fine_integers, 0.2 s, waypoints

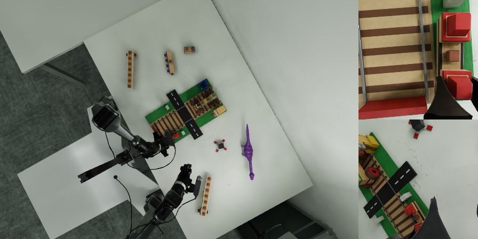R 241 -208 195, 46 18 -87, -53 -73 -43, 47. L 198 -31 45, 34 -1 -94, -3 -100 0, 31. Camera 294 -5 1331, 2 4 -100, 88 -47 0
24090,-20805,19482,-25845,9341,-5543,4740,19773,-3095,4483,30853,-450,5408,3072

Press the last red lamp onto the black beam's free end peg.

24104,-20823,19470,-25852,9337,-5550,4798,19381,-2529,2983,31100,-562,5904,0
